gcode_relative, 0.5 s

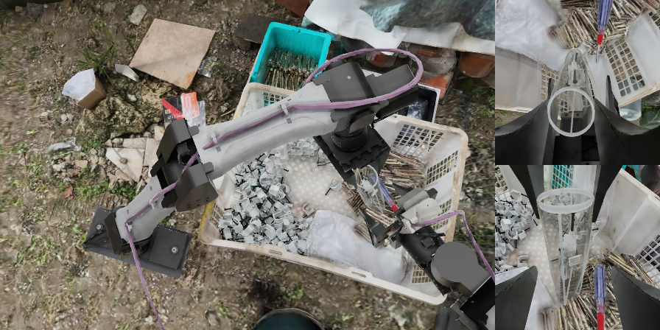R 199 -89 408, 63 73 -25, 76 -65 1, 74. L 229 -45 449, -17 -18 -97, 72 -70 1, 42. Camera 58 16 1224, 17 18 -97, 27 -95 -13

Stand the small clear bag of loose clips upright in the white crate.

T1 G91 G1 X-0.6 Y0.0 Z-0.6 A0.0 B0.0 C0.0 S75.1
T2 G91 G1 X-0.5 Y36.5 Z-8.7 A4.5 B-7.9 C-21.9 S38.3
